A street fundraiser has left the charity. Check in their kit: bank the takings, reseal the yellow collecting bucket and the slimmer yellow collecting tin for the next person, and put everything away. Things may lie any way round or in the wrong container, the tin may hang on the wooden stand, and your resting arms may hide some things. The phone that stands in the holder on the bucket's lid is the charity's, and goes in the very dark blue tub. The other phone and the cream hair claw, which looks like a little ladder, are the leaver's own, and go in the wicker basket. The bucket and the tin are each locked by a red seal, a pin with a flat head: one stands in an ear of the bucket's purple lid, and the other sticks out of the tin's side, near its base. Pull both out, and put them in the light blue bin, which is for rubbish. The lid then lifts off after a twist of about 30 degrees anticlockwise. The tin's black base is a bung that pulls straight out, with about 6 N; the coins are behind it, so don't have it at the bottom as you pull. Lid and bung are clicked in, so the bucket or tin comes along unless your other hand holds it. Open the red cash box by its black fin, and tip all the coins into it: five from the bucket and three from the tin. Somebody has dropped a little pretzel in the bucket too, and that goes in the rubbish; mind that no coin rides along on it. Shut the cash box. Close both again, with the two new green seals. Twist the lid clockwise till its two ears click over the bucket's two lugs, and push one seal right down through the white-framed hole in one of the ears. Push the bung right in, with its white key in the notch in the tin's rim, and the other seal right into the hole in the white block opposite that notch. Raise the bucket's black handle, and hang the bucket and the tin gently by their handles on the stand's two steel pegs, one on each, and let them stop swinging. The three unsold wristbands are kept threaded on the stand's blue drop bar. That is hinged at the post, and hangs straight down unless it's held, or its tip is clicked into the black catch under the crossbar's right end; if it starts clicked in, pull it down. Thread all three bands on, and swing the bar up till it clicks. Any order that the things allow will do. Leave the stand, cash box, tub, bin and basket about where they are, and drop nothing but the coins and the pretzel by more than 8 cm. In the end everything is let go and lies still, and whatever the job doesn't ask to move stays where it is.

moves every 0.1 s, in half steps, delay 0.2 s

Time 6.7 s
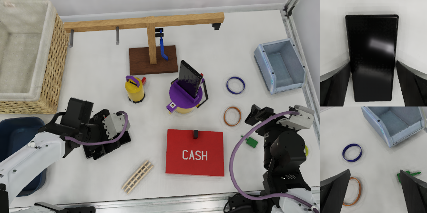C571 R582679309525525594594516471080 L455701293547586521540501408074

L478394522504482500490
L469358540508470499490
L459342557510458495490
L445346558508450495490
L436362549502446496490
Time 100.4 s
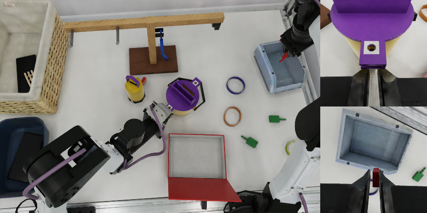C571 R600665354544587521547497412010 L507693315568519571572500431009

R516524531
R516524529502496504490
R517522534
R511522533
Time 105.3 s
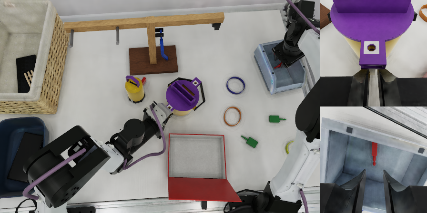C571 R605689359541589521548499412025 L507693315568519571572500431009

R496360498502498498500
R470384477498482500500
R443420455492466499500
R421456439490454501500
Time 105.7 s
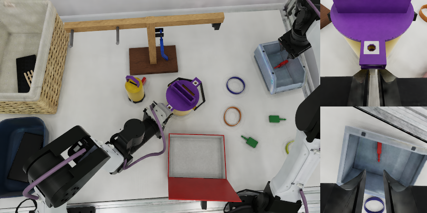C571 R606676362542587525548502412025 L507693315568519571572500431009

R402468444492444501500
R395470459500438502500
R400470472506438502500
R404472476508438503500
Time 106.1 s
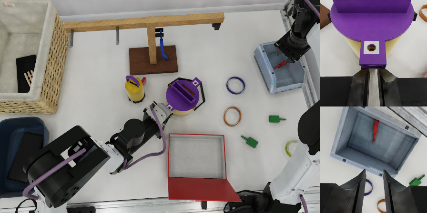C571 R596671352537589526563497423025 L507693315568519571572500431009

R405472478508438503500
R403474478508438503500
R402474476508438503500
R400476474508438503518
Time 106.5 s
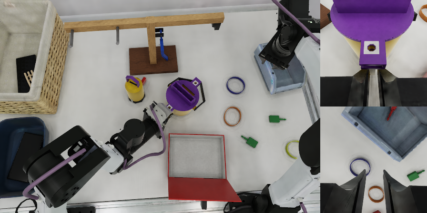C571 R583670346527590535582497443025 L507693315568519571572500431009

R402476472508438503518
R402476472508438505513
R402478472506438504500
R402478470506438504500
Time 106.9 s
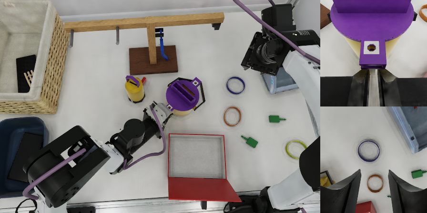C571 R570669340515590541595498469043 L507693315568519571572500431009

R400480468506436504500
R400482466504436504500
R401480464506438504500
R401480464506438504500
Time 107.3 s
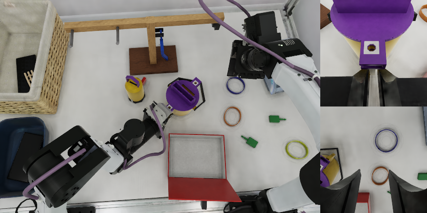C571 R558668334502590543600499497043 L507693315568519571572500431009

R401482462504438504500
R401482462504438506500
R401482460504438506500
R407482460504442506500
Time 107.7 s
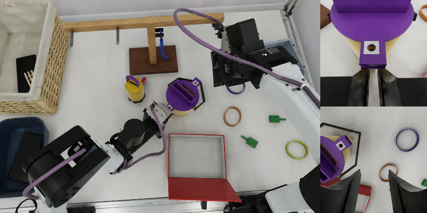C571 R545667328490590542597499525043 L507693315568519571572500431009

R415482463504446506500
R428482468504454506500
R450482478504468506500
R455482482502472506500
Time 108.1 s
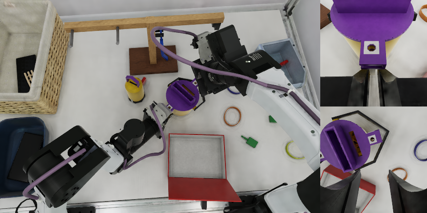C571 R534667324480590538589500546043 L507693315568519571572500431009

R459480483502476506500
R457480483502476504500
R457480483502476504500
R461480485502478506500
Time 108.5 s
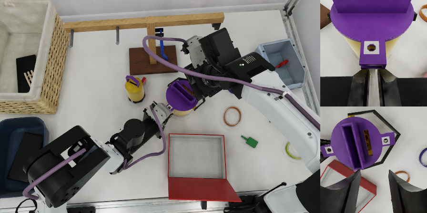C571 R529667321474590535581500558043 L507693315568519571572500431009

R463480487502480506500
R463480489502482506500
R463480489502482506500
R467480491500484506500
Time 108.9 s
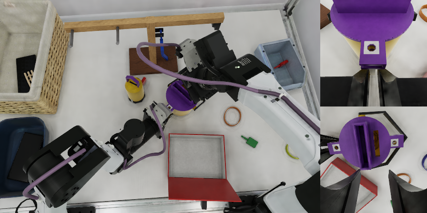C571 R526666319472590534577500564043 L507693315568519571572500431009

R472482494500488506500
R478484494500490504500
R478488494500492504500
R480488494498492504500
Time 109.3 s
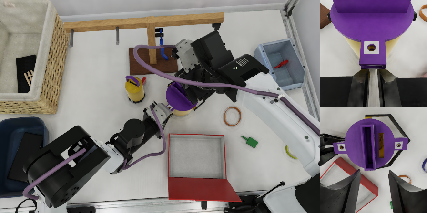C571 R525665319470589533574500567043 L507693315568519571572500431009

R480488494498492504500
R482490495498494504500
R488498495
R494504496
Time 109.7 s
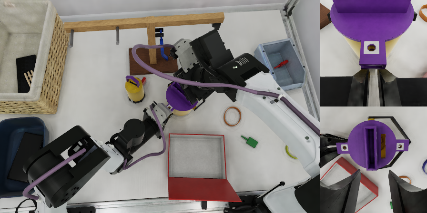C571 R523664318468589533573501568043 L507693315568519571572500431009

R500504498
hold
hold
hold
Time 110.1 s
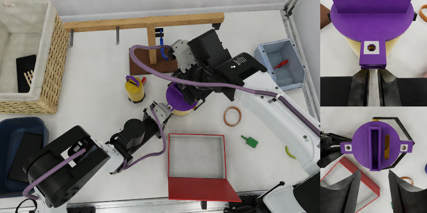C571 R522664318468589531572502569043 L507693315568519571572500431009

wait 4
R491512509504500500500
R483528517
R476540522506498502500
R474552524506498500500
R478550518
R483546513
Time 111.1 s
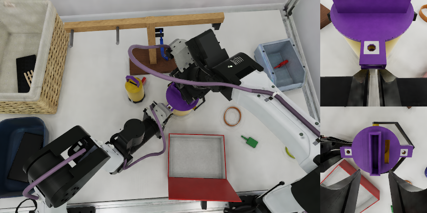C571 R520666320466589532572502570043 L507693315568519571572500431009

R487540513
R491538511
R495538508
R496538506
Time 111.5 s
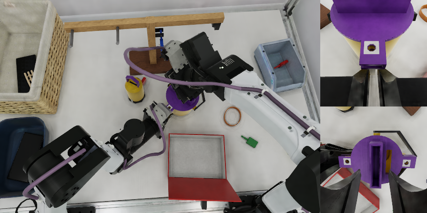C571 R517670322465588533571502571043 L507693315568519571572500431009

R496538504
R498534504
R498534502
R500532502
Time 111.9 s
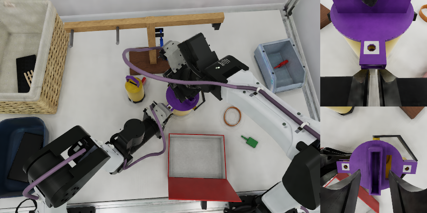C571 R516672323465588533571502571043 L507693315568519571572500431009

R502530500
R504528498
R504526496
R504524496
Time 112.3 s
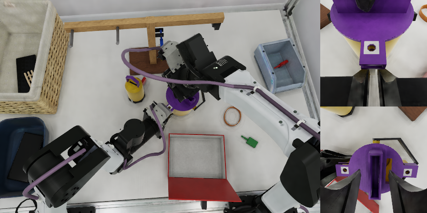C571 R515674324464587533570502571043 L507693315568519571572500431009

R504524496
R504520496
R502512498
R502504502
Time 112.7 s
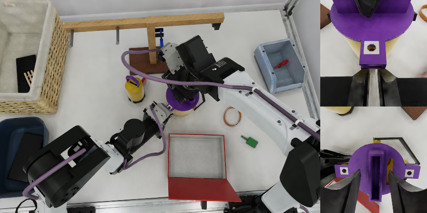C571 R515676323465588532570502571043 L507693315568519571572500431009

hold
hold
hold
hold
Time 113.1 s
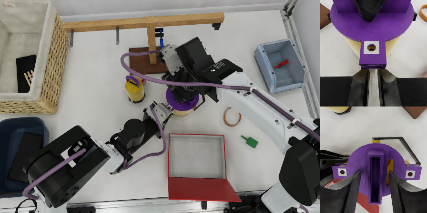C571 R515677323466588533570501571043 L507693315568519571572500431009

R500500498500502502460
R500500498500502502460
R500500498500502502469
R502498500500502500478
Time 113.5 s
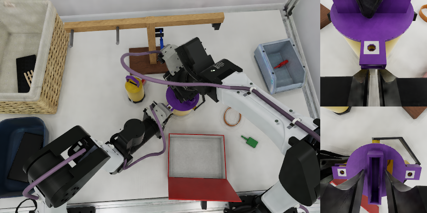C571 R515677323466588533571501571027 L507693315568519571572500431009

R502498498500502500477
R502498498500502500477
R502498498500486500490
R500498496500472500490
R500498496500458500490
R502500496500448498490
R500500494498440498490
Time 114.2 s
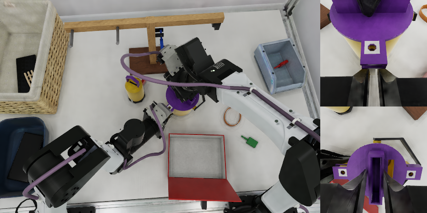C571 R515677323465588532568500573023 L507693315568519571572500431009

R500500494498438498490
R500500494496436498490
R502500494496436498490
R503500492496436498490
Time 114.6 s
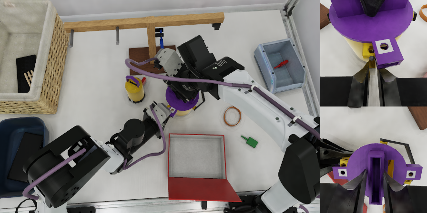C571 R515677323458588524550500586023 L507693315568519571572500431009

R503500492498436498490
R503500492498436498490
R503498492498436500490
R504498494498450500490
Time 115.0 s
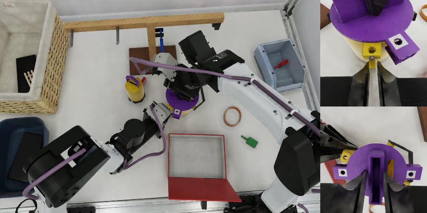C571 R515677323454588513527500596023 L507693315567520571573501431008

R504496494498466500490
R504474496498478500490
R506452496496486500490
R504432498496490502490
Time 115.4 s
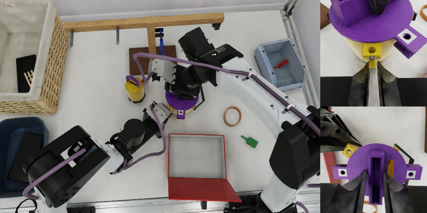C571 R515677322453588504508500600023 L507693315567519571573501431008

R504418498498492502490
R504436496498492502490
R507460493496492502490
R509480491494494502490
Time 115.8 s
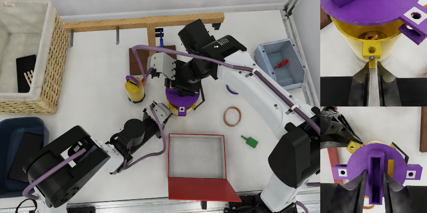C571 R515669323454588503505499600023 L507693315567519571573501431008

R507484493496494502490
R504484498498494504490
R502482500498494504490
R500482502500496504490
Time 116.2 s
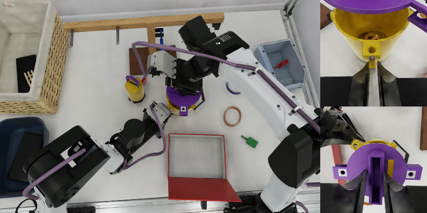C571 R516668322455589501505501600023 L507693315567519571573501431008

R496486500500496506490
R494496496498496504490
R496500494
R496500498
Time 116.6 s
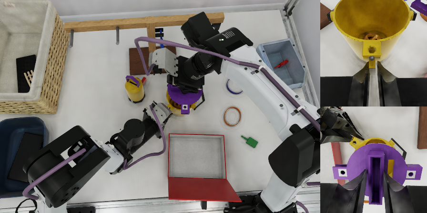C571 R517666323454589501503500600023 L507693315567519571573501431008

hold
hold
hold
hold
